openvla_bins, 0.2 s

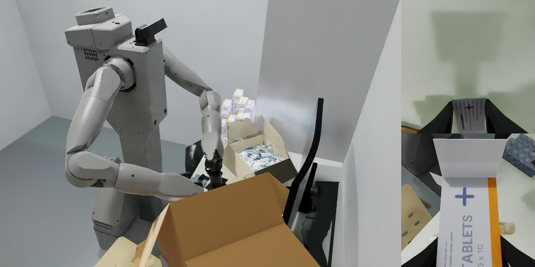R -61 296 1407, -22 29 93, 94 -20 28, 51. L 90 319 1519, 15 86 49, 59 -47 66, 32. Camera 1134, 0 -83 -56

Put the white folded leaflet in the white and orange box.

128 128 128 128 128 128 135 120 110 130 128 131 131 84
